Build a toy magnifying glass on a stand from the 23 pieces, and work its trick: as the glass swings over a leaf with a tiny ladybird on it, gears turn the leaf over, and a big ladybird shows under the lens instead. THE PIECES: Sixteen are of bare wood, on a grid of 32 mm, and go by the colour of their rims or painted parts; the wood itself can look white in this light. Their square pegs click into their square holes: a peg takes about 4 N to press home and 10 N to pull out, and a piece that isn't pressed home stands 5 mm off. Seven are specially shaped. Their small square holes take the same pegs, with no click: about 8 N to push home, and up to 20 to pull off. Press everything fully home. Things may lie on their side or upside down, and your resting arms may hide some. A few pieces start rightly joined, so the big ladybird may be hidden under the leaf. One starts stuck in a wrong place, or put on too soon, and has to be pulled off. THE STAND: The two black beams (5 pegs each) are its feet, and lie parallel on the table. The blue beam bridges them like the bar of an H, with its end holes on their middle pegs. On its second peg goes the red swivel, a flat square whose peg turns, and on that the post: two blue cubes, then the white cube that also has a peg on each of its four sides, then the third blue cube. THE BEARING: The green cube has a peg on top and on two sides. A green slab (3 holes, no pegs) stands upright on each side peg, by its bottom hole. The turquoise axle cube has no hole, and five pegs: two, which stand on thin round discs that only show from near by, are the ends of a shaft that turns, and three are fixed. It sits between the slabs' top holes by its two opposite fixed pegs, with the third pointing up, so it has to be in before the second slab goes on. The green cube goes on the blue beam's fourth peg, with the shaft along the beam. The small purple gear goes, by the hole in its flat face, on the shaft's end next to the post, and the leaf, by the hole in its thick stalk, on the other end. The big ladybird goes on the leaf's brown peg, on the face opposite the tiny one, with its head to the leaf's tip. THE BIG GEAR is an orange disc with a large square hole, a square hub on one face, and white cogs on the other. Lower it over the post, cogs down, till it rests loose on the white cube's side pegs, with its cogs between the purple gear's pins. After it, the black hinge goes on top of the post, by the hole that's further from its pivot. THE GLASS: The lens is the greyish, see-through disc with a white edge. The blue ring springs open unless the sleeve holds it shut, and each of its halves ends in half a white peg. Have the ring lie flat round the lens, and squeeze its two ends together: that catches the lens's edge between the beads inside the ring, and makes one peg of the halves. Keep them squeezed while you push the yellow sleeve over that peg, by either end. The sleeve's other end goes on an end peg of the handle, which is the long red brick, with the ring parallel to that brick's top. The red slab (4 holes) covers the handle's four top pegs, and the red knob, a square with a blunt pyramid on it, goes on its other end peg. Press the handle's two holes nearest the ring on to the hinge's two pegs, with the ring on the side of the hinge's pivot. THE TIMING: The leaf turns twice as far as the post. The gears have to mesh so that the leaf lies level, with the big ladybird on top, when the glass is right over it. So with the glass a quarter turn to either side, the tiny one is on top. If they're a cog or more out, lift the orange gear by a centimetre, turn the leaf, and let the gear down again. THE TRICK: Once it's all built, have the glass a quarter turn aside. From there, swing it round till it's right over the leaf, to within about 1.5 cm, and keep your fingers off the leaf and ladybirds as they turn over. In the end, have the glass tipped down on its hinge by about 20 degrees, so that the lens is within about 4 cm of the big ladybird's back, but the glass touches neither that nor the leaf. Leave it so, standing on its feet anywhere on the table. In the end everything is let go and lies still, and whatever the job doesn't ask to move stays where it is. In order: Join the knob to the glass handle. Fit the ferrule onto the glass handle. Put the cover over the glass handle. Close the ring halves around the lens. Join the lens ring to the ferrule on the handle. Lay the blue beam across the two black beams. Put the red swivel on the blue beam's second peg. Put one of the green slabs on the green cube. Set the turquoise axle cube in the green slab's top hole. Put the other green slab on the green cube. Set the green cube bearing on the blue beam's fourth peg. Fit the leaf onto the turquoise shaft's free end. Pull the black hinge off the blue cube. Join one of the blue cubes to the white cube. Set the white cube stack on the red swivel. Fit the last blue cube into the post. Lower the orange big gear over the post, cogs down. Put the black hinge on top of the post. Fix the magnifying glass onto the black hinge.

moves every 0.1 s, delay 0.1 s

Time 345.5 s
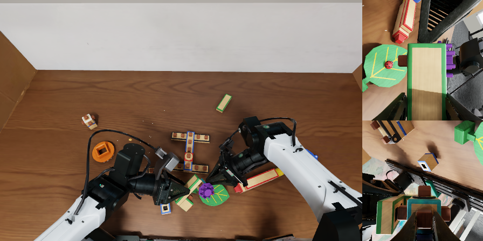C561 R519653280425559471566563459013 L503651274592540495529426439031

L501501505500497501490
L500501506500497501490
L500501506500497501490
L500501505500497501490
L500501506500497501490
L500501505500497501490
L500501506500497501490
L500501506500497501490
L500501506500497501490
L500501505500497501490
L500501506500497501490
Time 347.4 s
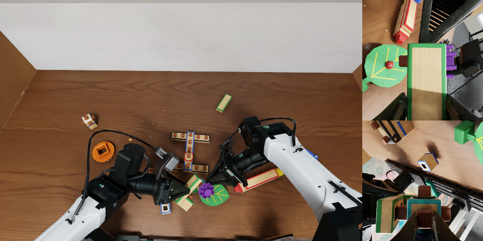C561 R519653280425559471566563459013 L503651275591540496530426440031

L500501503
L500501502
hold
hold
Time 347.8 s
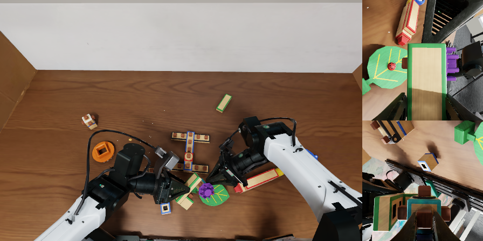C561 R519653280425559471566563459013 L503651275591541497531426440031

hold
hold
L502501499
L503501497
L503502497
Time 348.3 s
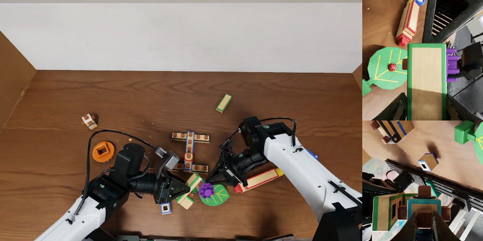C561 R519653280425559471566563459013 L504651275591541498531426440031

L501502498
L501501499
hold
L502501498
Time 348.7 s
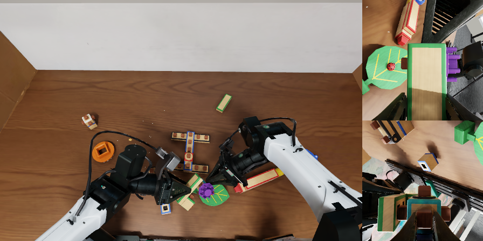C561 R519653280425559471566563459013 L504652275591541497531426440031

L502502498
L501502498
hold
hold
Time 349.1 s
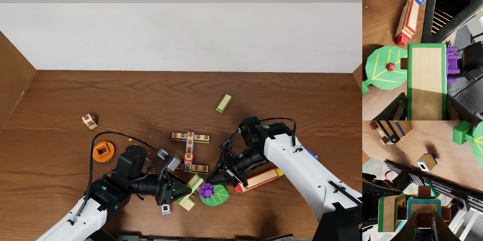C561 R519654280425560471566563459013 L505652275591541498531426440031

hold
hold
hold
hold
hold
